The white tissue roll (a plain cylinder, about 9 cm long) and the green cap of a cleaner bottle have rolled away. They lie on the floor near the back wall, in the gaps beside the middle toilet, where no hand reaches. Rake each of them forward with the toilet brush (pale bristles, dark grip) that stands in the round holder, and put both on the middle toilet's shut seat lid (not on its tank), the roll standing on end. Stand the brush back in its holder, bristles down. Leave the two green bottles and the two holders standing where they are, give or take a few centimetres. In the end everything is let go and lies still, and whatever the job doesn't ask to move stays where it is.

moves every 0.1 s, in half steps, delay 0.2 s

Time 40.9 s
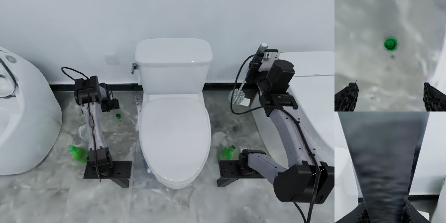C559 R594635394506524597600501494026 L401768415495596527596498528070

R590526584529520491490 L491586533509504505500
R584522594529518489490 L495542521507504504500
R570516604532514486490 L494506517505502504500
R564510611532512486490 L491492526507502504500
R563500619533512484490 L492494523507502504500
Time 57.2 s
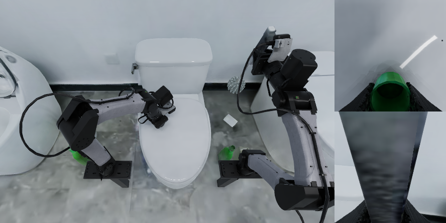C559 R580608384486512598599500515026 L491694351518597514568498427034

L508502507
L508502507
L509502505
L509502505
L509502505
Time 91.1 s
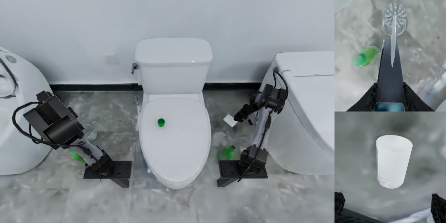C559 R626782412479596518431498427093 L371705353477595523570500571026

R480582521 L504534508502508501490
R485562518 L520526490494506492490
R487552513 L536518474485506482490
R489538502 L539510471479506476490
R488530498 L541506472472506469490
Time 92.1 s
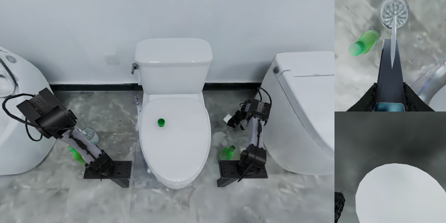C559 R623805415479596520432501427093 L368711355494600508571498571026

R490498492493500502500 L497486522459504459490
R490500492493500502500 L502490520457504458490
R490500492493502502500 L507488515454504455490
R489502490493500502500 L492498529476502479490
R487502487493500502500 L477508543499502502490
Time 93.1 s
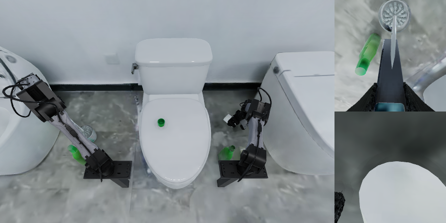C559 R623804416479596520432500427093 L352713371508599494571499570026

R489502488493502502500 L513496505
R489502488493502502500 L513496505
R491502489493502502500 L513496505
R491502489493502502500 L513496505
R493502489 L513496505
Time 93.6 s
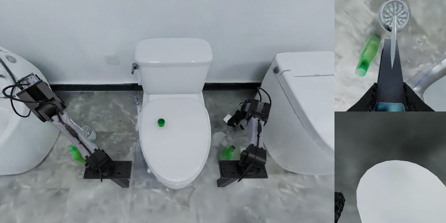C559 R622804416479596519432500427093 L352713371508599494571499570026

R492502491 L513496505
R492502491 L510496501
R494502492 L510496497
R494502494 L509498492
R494502492 L509498492
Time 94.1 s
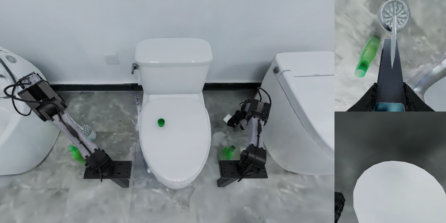C559 R622804415479596519432499427093 L352713373507600494572500569026

R494502494 L509498492
R494502494 L509498492
R494502494 L509500492
R494502494 L509500492
R494500494 L510500491
R494500494 L510500491
R496500494 L510500491
R496500494 L510500491
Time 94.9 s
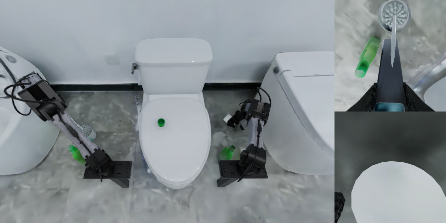C559 R622804415479596518432499427093 L352712373507600494572500570026

R496500494 L510500491
R496500494 L510500491
R496500494 L510500491
R496502494 L509500492
R496500494 L508500494
R498500495 L506500494
R498500495 L506500496
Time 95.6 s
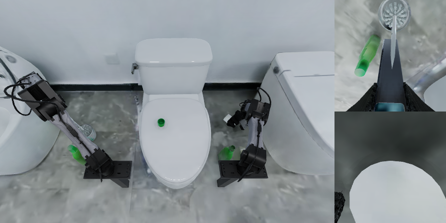C559 R622804415479596518432499427093 L352712372508599493572500570026

R498500495 L506500496
R498500495 L506500496
R498500495 L505500498
R497500497 L505500498
L506500496
L506500496
L506500496
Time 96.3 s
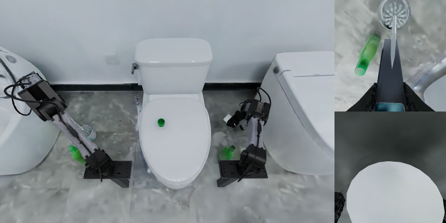C559 R621804414478596517432498427093 L352712372508599493572500570026

L506500496
L506500496
R501500498501500498460 L506500496
R502500501501500498460 L506500496
R503500499501500498460 L505500498
R502500501501500498460 L506500496
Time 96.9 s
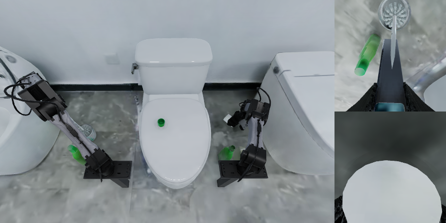C559 R621804414478596517432497427056 L352712372508599493572500570026

R502500501501500498460 L503500497
R502500501501500498460 L503500497
R502500501501500498460
hold
hold
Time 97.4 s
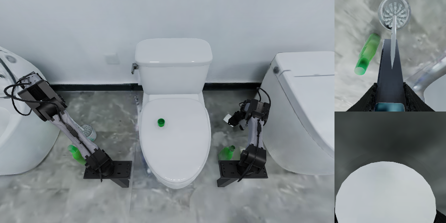C559 R621804414478596517432497427055 L353712372509599492572499570026

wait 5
R502444501 L510510495491500490490
R500388500 L520518492481500481490
R505334510 L515532501481500481490
R522290558517498493490 L511544506484502484490
R531266587530492485490 L506546506489502490490
R525268576534484480490 L501544511494500494490
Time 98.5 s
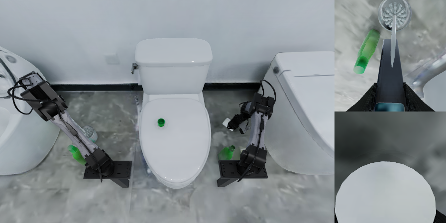C559 R617788405475596508432488428055 L352718373515598485572499570026

R504288544535470472490 L496528511498500499490
R489310520537460466490 L494516513501500503490
R482332509539452460490 L495504509
R487340519545446456490 L496502511
R493344527550444452490 L496502511
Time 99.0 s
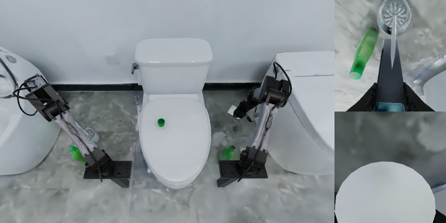C559 R613756404483597517443504418055 L352723374517597483572499570026

R494346530553442451490 L496502511
R494346530554442449490 L496502511
R492346531554442449490 L496502511
R488346530555442449490 L494502511
R484348528555442449490 L495502509
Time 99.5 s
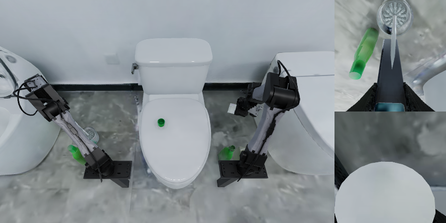C559 R606734398496595532477531408055 L352723374517597483572500570026

R478350526554442449490 L494502506
R474350525554442449490 L494504504
R467352522554442449490 L494504504
R463354521555444449490 L494504504
R457358519555444449490 L494504504
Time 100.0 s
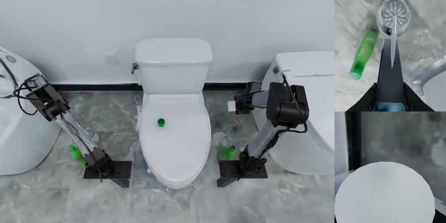C559 R597712393501584554523553418055 L352722375516597484572500569026

R454360518555444449490 L494504504
R450360517555446449490 L494502504
R446360515557446450490 L496502505
R443360512557446450490 L497500503
R440362509557446452490 L497500503
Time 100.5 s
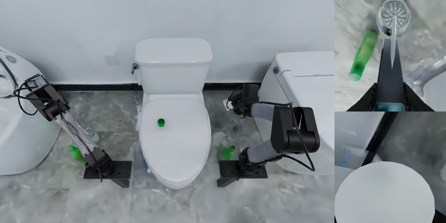C559 R586697389497572570558558443055 L352723375516597484572500569026

R438362508557448452490 L497500503
R437362504557448452490 L497500503
R435366499556448454490 L497498503
R437370493554448453490 L497498503
R429380486552448454490 L497500503
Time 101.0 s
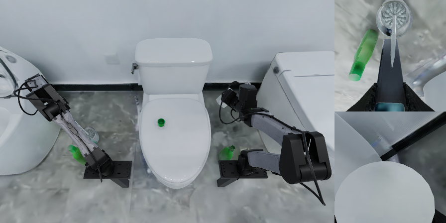C559 R570678386483553583587548487055 L352723375516597484572500569026

R422388480550448454490 L497500503
R406406472548450457490 L497498503
R397418467549454462490 L497500503
R399440467546464469490 L497498503
R410460471544476477490 L497498503
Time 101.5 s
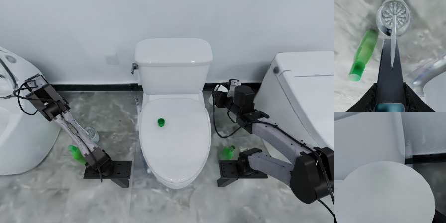C559 R551671378464545581593524528055 L352723375516597484572500569026

R420466479543486485490 L497500503
R422464488541492493490 L497500503
R420464492541494497490 L497498503
R418460493540494501490 L497498503
R427466496540496507490 L497498503
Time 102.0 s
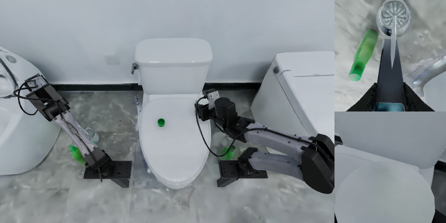C559 R534679368457546578589507546055 L352723375516597484572500569026

R436474501537498510490 L497500503
R461480514533504515490 L497498503
R476478521529506520490 L497498503
R491488520522506516490 L497498503
R495498513515502512490
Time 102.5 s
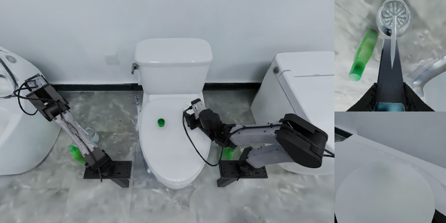C559 R523685366454537581587499550055 L352723375516597484572500569026

R499498508511502506490
R501498504508500503490 L497498503
R501498503
R501498503
R501498504
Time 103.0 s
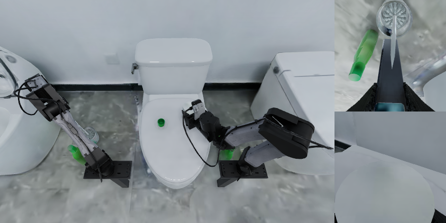C559 R523685366453531583587501549055 L352723375516597484572500569026

R501498504
R501498503
hold
R501498503
R501498503
R501498503
hold
R501498503
R501498503503500499540 L500500500500500500540
R501498503503500499540 L500500500500500500540
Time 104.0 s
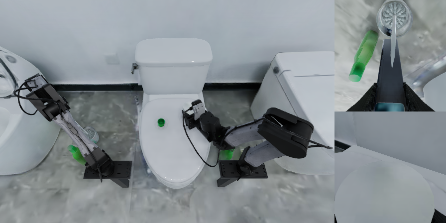C559 R523685366453531583587500549055 L352723375516598484572500569026

R501496504503500499533 L500500500500500500540
R496482507 L503502497501500498516
R493476508506500506500 L503502497499500497512
R493476508506500506500 L503502497
R493476508506500508500 L504502495
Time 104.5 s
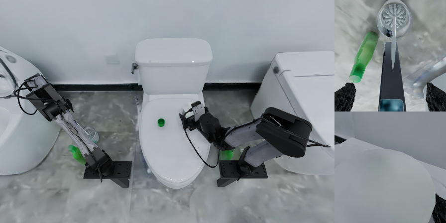C559 R524688366454534582587498550093 L351723376515598485572500569080

R493474508506500508500 L504502493
R493474508506500508500 L507504492
R491474508506500508500 L507504492
R491474508506500508500 L507504492
R491474508506500508500 L507504492
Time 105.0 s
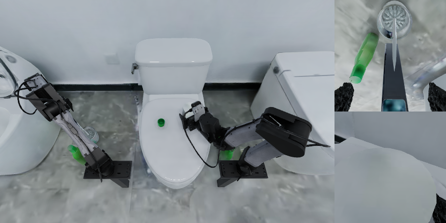C559 R524689366454534582587497550093 L351722376514598486572500569080

R493474508506500508500 L507504492
R501452498504502506500 L506458494501500503500
R507432486502502505500 L504412493508500507500
R517406476502502505500 L508370490514500513500
R520392471503504503500 L510330491521500520500
R524386472498506495500 L512312489526500528500
R529380472493506489500 L517318482529500531500
R534364476492506491500 L526338473531500532500
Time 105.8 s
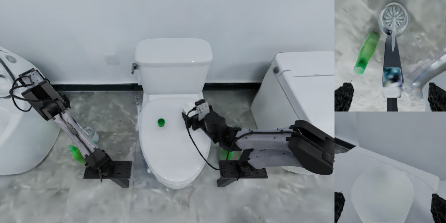C559 R527675361453532582586497550093 L352704375507599493572500569080

R538356475492506493500 L528350474533500534500
R517400489497504501500 L518398485526500528500
R494444500503502510500 L503438497519500519500
R490484503504502508500 L496478507511500510500
R492486504503502510500 L499498504504500506500
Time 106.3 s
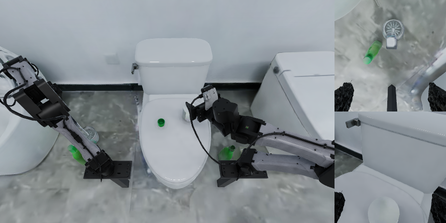C559 R528653358454534582586496550093 L357678371491599509572500570080

R495472502506502513500
R497466501507502515500
R497466501507502515500
R497466501507502515500
R497462503507502515500 L500494500
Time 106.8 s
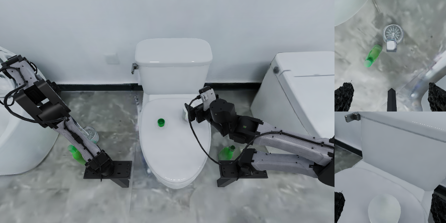C559 R528655358455536581586495550093 L356679371490599509572500570080

R497462503507502515500 L497488501
R499464504506502515500 L497484501
R499466502506502513500 L498482499
R499466502506502513500 L499484497
R499468502506502513500 L499484497
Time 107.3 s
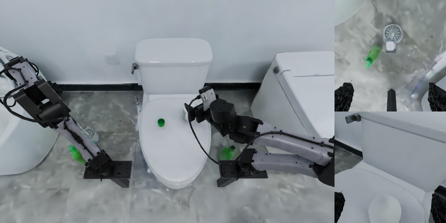C559 R527654358454535582586495550093 L357680371490599510572500570080

R499466502506502513500 L499484497
R499466502506502513500 L499484497
R499468502506502513500 L501482498
R499468502506502513500 L501484498
R499468502506502513500 L501486498
R499468502506502513500 L499488497
R499468502506502513500 L499492497
R499470502504502512500 L499492497
R500474500505502510500 L499492497
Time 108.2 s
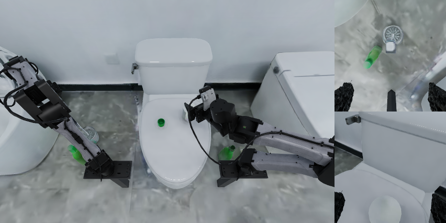C559 R527653359454534582586496550093 L357679371490599510572500570080

R500474500503502510500 L499492497
R500474500503502510500 L501492498
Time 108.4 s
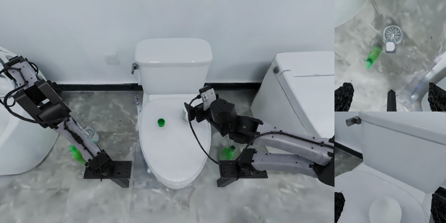C559 R527653359454534582586496550093 L357679371490599510572500570080

done
